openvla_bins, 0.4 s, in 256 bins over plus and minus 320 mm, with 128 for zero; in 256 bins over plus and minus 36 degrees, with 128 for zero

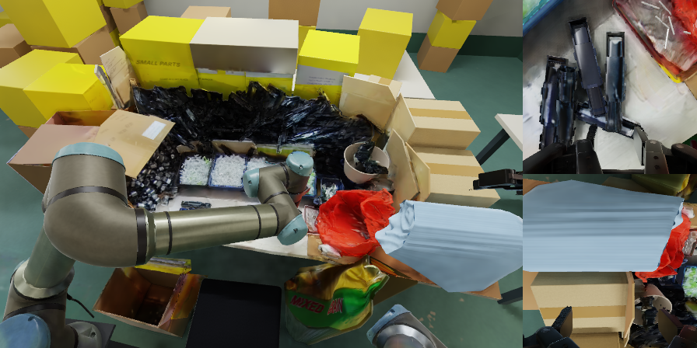R 514 30 541, 3 19 98, -99 -10 5, 88. L 75 178 903, -9 68 72, 68 57 -45, 42. Camera 864, 0 -64 -77

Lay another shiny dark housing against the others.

128 128 128 128 128 128 255 128 129 130 128 128 128 121
